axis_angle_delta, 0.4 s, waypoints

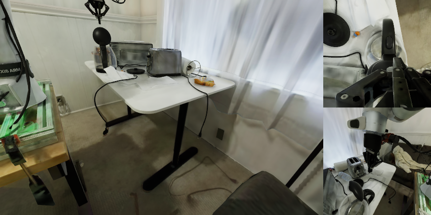R 402 311 320, 4 16 -99, -95 32 1, 1. Camera 117 -644 273, 56 67 -49, 78 -62 5

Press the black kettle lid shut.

position: 1.9 6.1 -2.8; rotation: 0.54 -0.84 0.00 0.5; gripper: 0.0
